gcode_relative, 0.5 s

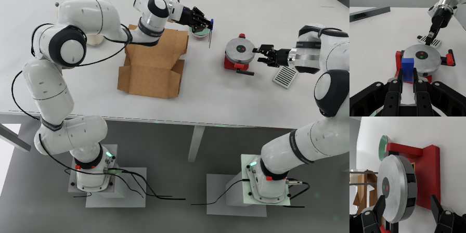R 494 -333 99, 44 73 -52, -7 -55 -83, 72. L 560 -93 210, 6 -91 -42, -100 -7 0, 18. Camera -313 19 1129, 41 2 -91, 6 -100 1

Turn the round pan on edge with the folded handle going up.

T1 G91 G1 X2.8 Y20.8 Z-0.3 A0.0 B0.0 C0.0 S72.3
T2 G91 G1 X0.0 Y0.0 Z0.0 A0.0 B0.0 C0.0 S0.0
